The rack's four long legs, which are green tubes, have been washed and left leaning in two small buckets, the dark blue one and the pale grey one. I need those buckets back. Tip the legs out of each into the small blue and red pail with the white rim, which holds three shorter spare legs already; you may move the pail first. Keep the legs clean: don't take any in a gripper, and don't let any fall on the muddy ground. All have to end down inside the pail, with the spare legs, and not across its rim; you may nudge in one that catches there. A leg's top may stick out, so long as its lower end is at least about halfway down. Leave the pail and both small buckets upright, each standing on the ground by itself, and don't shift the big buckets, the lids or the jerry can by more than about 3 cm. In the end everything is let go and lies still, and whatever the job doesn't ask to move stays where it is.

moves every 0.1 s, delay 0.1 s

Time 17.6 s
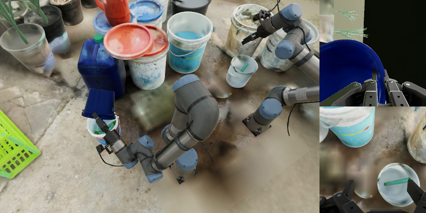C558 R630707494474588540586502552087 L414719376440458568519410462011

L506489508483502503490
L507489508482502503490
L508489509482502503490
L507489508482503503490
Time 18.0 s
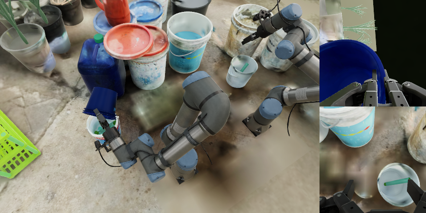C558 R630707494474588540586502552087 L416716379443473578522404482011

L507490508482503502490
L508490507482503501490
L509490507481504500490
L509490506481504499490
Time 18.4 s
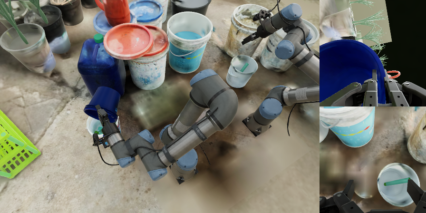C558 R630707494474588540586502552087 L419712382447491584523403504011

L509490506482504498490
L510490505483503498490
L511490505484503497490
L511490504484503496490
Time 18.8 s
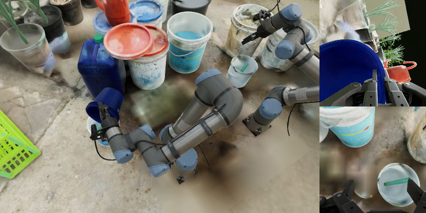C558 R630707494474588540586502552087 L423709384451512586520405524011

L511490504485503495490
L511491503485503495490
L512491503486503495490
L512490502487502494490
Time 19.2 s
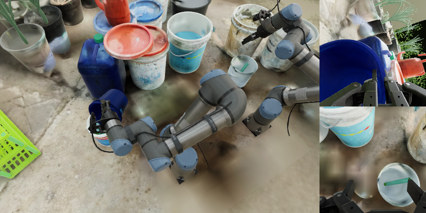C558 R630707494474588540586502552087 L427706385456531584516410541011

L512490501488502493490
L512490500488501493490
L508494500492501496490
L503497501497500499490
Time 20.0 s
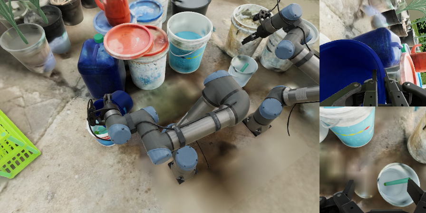C558 R630707494474588540586502552087 L431703385460546579510416554011

L502502503499502500490
L506508512497506503490
L513517524495512506490
L521526537493518511490
L530535547492524514490
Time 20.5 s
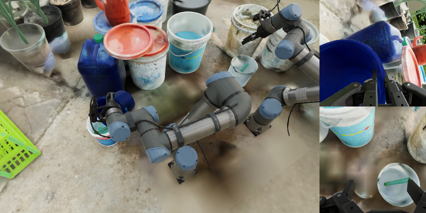C558 R630707494474588540586502552087 L434706391465547581520419556011

L540542555491529517490
L550548560491533520490
L562552563491537522490
L573555562493539525490
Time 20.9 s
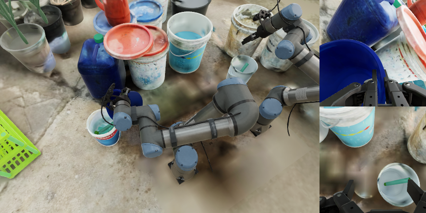C558 R630707494474588540586502552087 L453724414489552585562437547011

L584557559494542526490
L592558552497543527490
L599557544498544527490
L603556533501544526490
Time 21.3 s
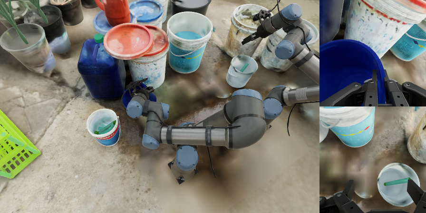C558 R630707494474588540586502552087 L486745434516557580594467505011

L604553522503543525490
L601549511505541524490
L595544502506538522490
L586539495506534519490
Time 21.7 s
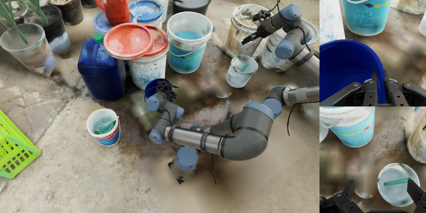C558 R630707494474588540586502552087 L524763440538562569588498453010

L574534490506530515490
L560527487505525512490
L544520488504519509490
L526512492503511506490
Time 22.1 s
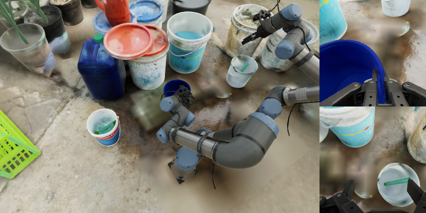C558 R630707494474588540586502552087 L548774436549565558567515427010

L511505497502504503490
L502501499
hold
hold
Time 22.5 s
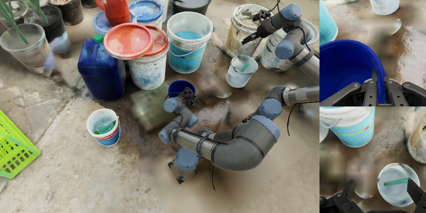C558 R630707494474588540586502552087 L550775435550565558564518425010

hold
hold
L499505500
L500510500
L500514500
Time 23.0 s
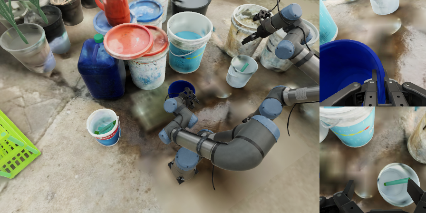C558 R630707494474588540586502552087 L550777435549565558564518425010

L500514500
L500511500
L500509500
L500504500500500500528
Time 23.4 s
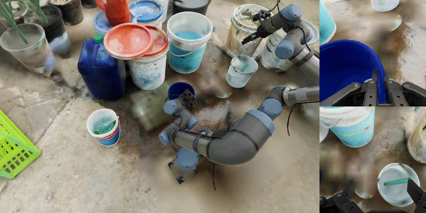C558 R630707494474588540586502552087 L550781435549565558564518425010

L500503500499500500528
L500502499499500500528
L500501500500500500515
hold
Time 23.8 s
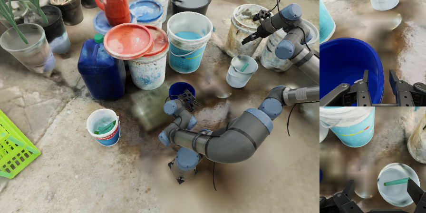C558 R630707494474588540586502552087 L550781435549565558564518425038

hold
hold
hold
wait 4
L500494500500500500510
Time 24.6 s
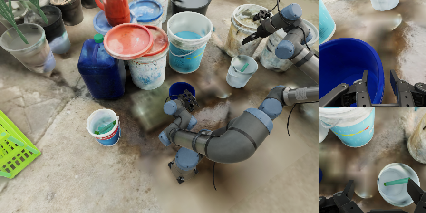C558 R630707494474588540586502552087 L550781435549565558564518425038

L500488500500500500510
L500483501500500500519
L500483501500500500510
L500484501500500500519
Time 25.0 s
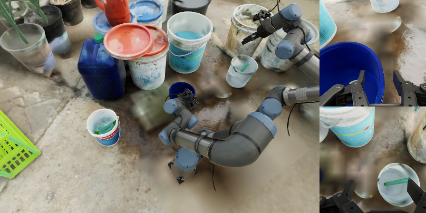C558 R630707494474588540586502552087 L550777435550565558564517425058

L500484500500501500510
L500484500500501500519
L500483500500500500510
L499483501500500501519
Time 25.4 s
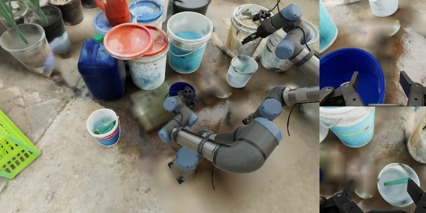C558 R630707494474588540586502552087 L551771435550565557563517425078

L499483501500500501510
L499489500501500501509
L500495500
hold
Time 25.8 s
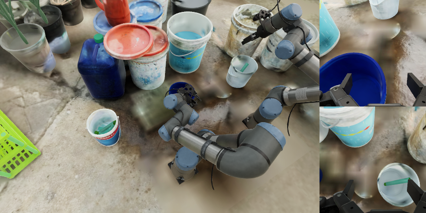C558 R630707494474588540586502552087 L550767435550565558564518425088

hold
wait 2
R505500502500502500500
R519500507500506500500
R540500514500513500500
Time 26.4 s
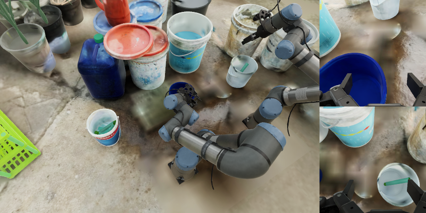C558 R632707495475588540587502549087 L550767435549565558564518425088

R561500518500519500500
R576500517500523500500
R586500512500526500500
R591500505500528500500
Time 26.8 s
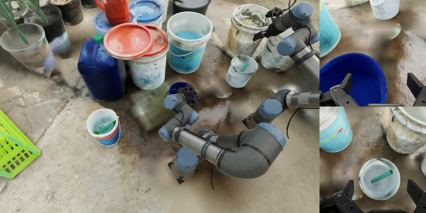C558 R658707501487588546597502524087 L550767435549565558564518425088

R590500497500528500500
R584500490500526500500
R573500486500522500500
R557500486500517500500
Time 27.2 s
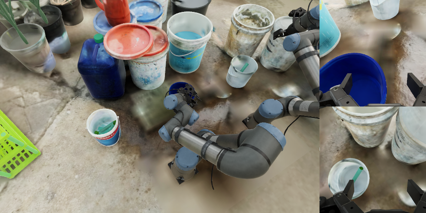C558 R689707498503588548600502490087 L550767435549565558564518425088

R535500490500511500500
R515500495500505500500
R503500499
hold
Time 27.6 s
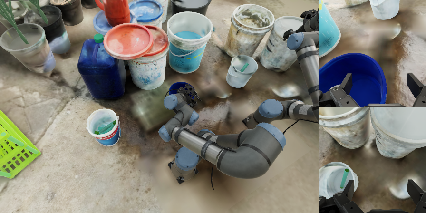C558 R698707495507588547598502481087 L550767435549565558564518425088

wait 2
L501498502499501500500
L503494507498502500500
L507488517496503501500
L513482528496505502500
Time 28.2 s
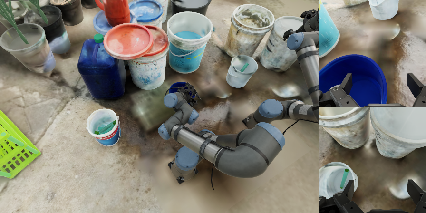C558 R698707495507588547598502481087 L551765438550566555562517423088

L521479539495506502500
L531478549495507503500
L544479559494506503500
L559482566496506503500
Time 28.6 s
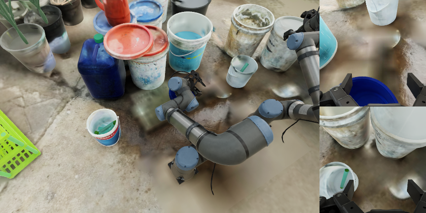C558 R698707495507588547598502481087 L562757454552572546555514418088

L576487569497506502500
L594492568498506502500
L611497562499505501500
L625503552500504500500
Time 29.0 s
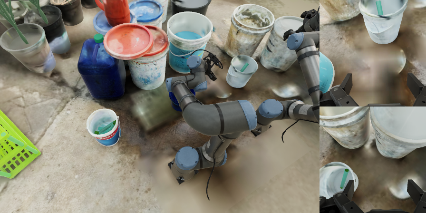C558 R698707495507588547598502481087 L595754479553574540548512413088

L631508538501503498500
L630511525501503497500
L620513511501502496500
L604513501501502496500
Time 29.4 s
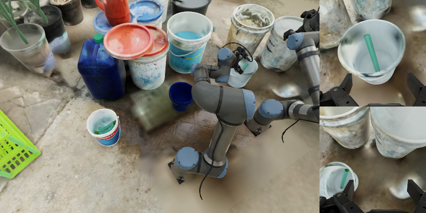C558 R698707495507588547598502481087 L642757490557572539545512412088

L580511496500502497500
L550507496
L521503498
L505501500
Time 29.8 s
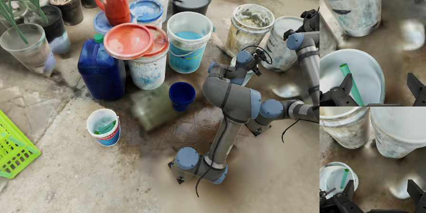C558 R698707495507588547598502481087 L664760488560571538544511411088

hold
hold
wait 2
L500506501500500500488
L500511501500500500488
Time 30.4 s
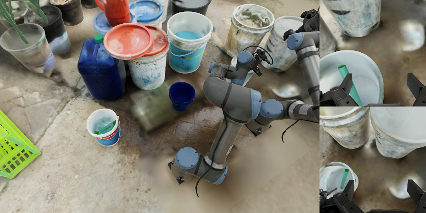C558 R698707495507588547598502481087 L664760488560571538544511411087

L500515502501500500477
L500515502500500500488
L500515502500500500477
L500515502500500500488
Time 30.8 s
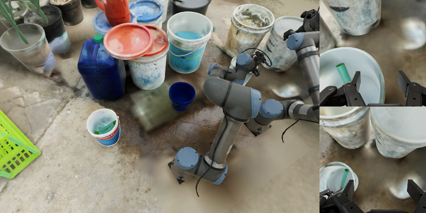C558 R698707495507588547598502481087 L664765489560571538544511411063

L500515501500500500477
L500515500500500500488
L500510500500500500489
L500509500500500500488
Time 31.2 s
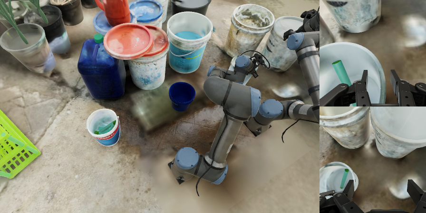C558 R698707495507588547598502481087 L665770490560570539544512411039

L500510500500500500488
L499510500500500500489
L499506499500500500472
L499502500500500500472
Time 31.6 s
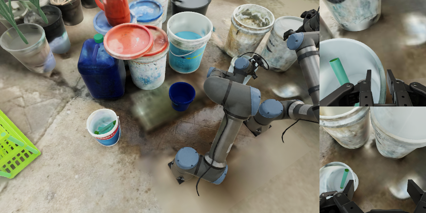C558 R698707495507588547598502481087 L664773490560570539544512411026

L500501500500500500474
L500500500500500500485
L500500500500500500485
L500500500500500500485
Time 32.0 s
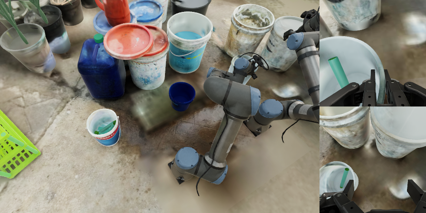C558 R698707495507588547598502481087 L664773489560570539544511411015

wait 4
L500495500
L500489500
L500483500
L500480501
L500481500
L500482500
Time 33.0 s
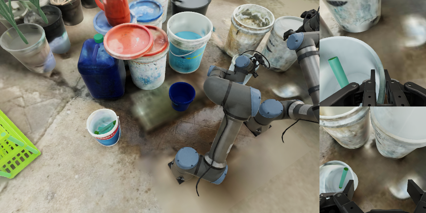C558 R698707495507588547598502481087 L664768489559571538544511411015

L500487500
L500492501
L500496501
L500497501
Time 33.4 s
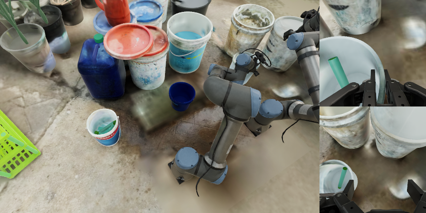C558 R698707495507588547598502481087 L664765489560571538544511411015

L500497500
L500497500
L500497500
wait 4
L496497501
L485487502500498499490
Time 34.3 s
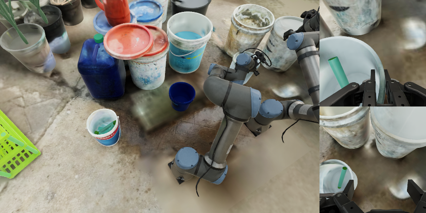C558 R698707495507588547598502481087 L664764490560570539544512411015

L468473502499496499490
L450459500498494498490
L435449496498492498490
L423442490498491497490
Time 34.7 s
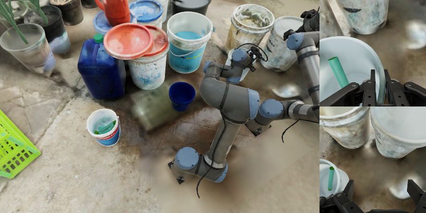C558 R698707495507588547598502481087 L648751490558570542551509414015

L416438482498489497490
L411437472498489496490
L411440462499488496490
L414445452499487495490
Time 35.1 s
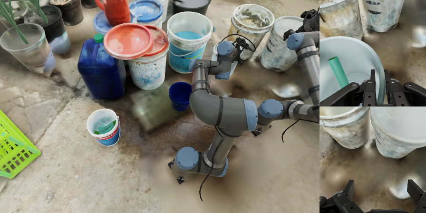C558 R698707495507588547598502481087 L616727481555568549563505422015

L421453445499486495490
L429462439499486495490
L439472437500487495490
L450481437500487495490
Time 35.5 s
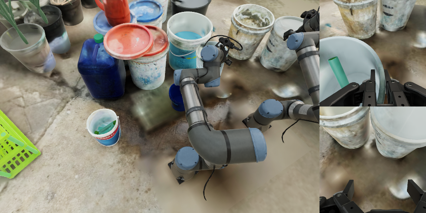C558 R698707495507588547598502481087 L591713463550565556574501433015

L461490441500488496490
L470497446500489496490
L478503454500490496490
L484506462500491496490
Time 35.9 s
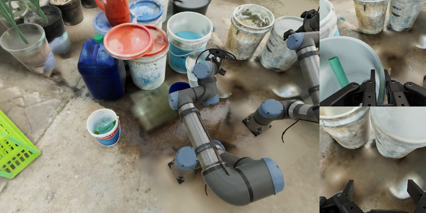C558 R698707495507588547598502481087 L576709439544562565584496447015

L490508470500492497490
L493508478501494498490
L497506487500497499490
L498503495
